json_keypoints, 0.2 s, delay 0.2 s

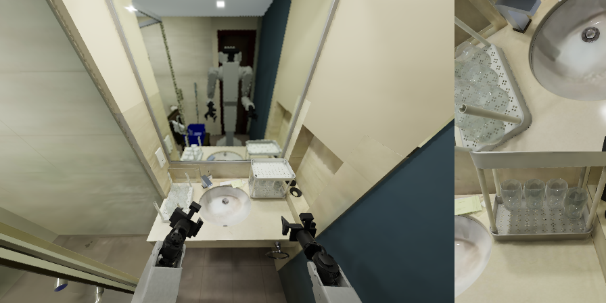R 440 -249 348, 92 1 -39, 0 -100 -3, 89. L 450 243 368, 80 -1 -61, -32 -85 -41, 89. Base. Camera 153 61 983, 79 1 -61, 0 -100 0
{"right": {"points": [329.2, -249.4, 395.0, 439.9, -194.0, 349.7, 439.4, -303.1, 346.7]}, "left": {"points": [354.7, 243.8, 441.0, 432.6, 195.9, 345.9, 467.8, 289.4, 390.6]}, "base": [0.0, 0.0, 0.000]}

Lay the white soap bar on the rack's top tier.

{"right": {"points": [329.2, -249.4, 394.7, 439.9, -194.1, 349.5, 439.4, -303.0, 346.4]}, "left": {"points": [354.7, 243.8, 440.7, 432.5, 195.9, 345.6, 467.8, 289.4, 390.3]}, "base": [19.0, -5.6, 0.002]}
